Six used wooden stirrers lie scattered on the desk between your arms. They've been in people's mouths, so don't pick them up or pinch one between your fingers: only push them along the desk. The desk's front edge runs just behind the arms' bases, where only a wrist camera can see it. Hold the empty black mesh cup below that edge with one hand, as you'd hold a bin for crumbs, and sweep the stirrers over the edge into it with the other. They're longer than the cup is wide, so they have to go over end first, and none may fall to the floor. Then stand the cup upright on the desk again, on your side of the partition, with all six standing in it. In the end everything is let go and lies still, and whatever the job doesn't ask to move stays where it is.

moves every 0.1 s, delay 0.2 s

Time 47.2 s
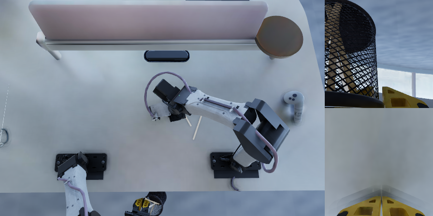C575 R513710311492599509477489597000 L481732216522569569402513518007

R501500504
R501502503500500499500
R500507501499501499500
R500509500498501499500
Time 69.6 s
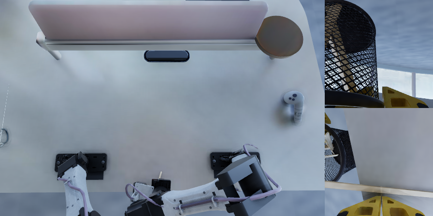C575 R501710234503599513508486599000 L481731216522569569402513517007

R504506487496497497500
R504506488496497497500
R504506488496498497500
R504506488496498497500
R504506488496498497500
R492489491494499503500
R481472495493500509500
R486471506494506507500
R491471518496512504500
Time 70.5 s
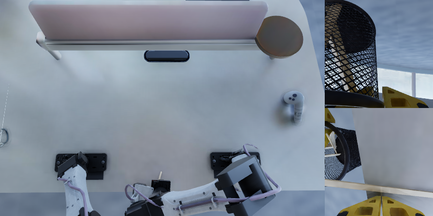C575 R501710233503599511507488599000 L481731216522569569402513517007

R495474526498515502500
R498480526499516501500
R496483518499513502500
R495484512499510504500
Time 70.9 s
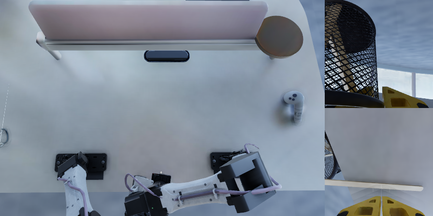C575 R502708239507599509517490598000 L481731216522569569402513517007

R494495506499506505500
R493505503500504505500
R497510502500503504500
R501512502
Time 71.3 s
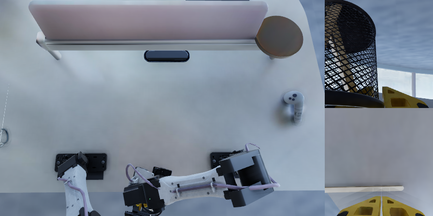C575 R502708243509599508525490596000 L481731216522569569402513517007

R502509503
R502508503
R502508503
R503508503
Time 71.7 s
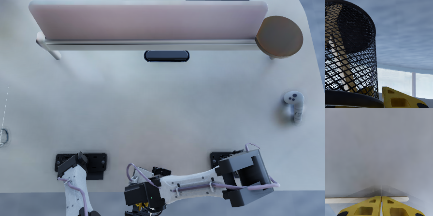C575 R501710243506600507526492596000 L481731216522569569402513517007

R503508503
R503508503
R503508503
R502508503
R503508503
R503508503
R503508502501501498500
R503508500500501497500
R504508497499500494500
R506507493498499490500
R507507488498497491500
R507507483498496495500
R509507478498494497500
R511507473498493497500
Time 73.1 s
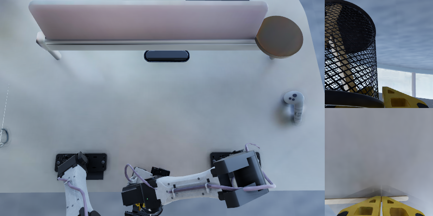C575 R501710243510599508526489596000 L481731216522569569402513517007

R511507471497494499500
R510508473497496501500
R510507478497498501500
R511507480496499501500
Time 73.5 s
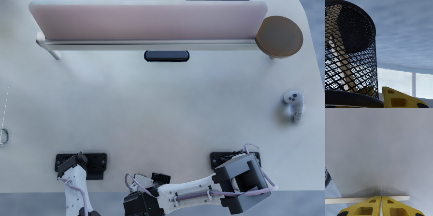C575 R502710238507599512519487597000 L481731216522569569402513517007

R511507484495500499500
R511507485495500497500
R511507486495500496500
R511507486495499496500
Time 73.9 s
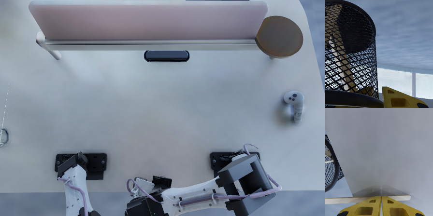C575 R501710236503599513519486597000 L481731216522569569402513517007

R511507486495499496500
R511507486495499496500
R511507487495499496500
R511507487495499496500
R496490491494500503500
R481473495493500509500
R485463505490500507500
R490453516488499504500
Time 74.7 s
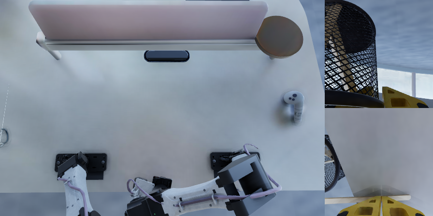C575 R502710236503599512519488597000 L481731216522569569402513517007

R505453533492502504540
R516460541495504505540
R533467552498507504540
R548473563500509501540
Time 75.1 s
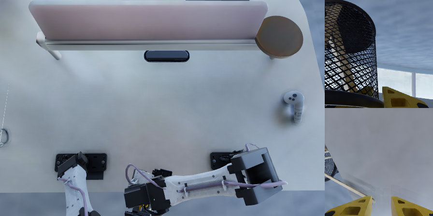C575 R502700245502600503525497597039 L481731216522569569402513517007

R551474568501510501540 L500493498
R550474568502509501525 L500486497
R550475568502507501510 L500466492498500500494
R552477568503506500500 L503449485494500499494
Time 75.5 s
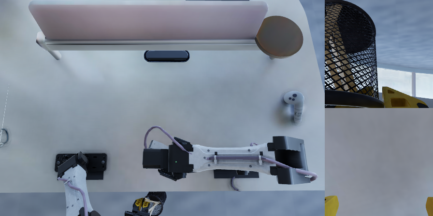C575 R517693265505600501539497592087 L481731216521568570402512518007

R553477569504505500500 L506430478486500498494
R554478569504504499500 L506421475481501499494
R552477568505503498500 L503418480478502502494
R548473569506502499500 L502420483476503505494
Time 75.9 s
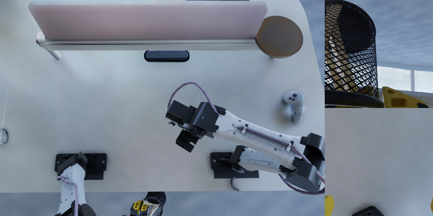C575 R534688288506600500555497583093 L481714215520571568402512517007

R540474563506501499500 L503423495478502508494
R536478554505500498500 L504425504481502510494
R525483537504498498500 L509449528487497511494
R518485526503497498500 L514472549491493511494
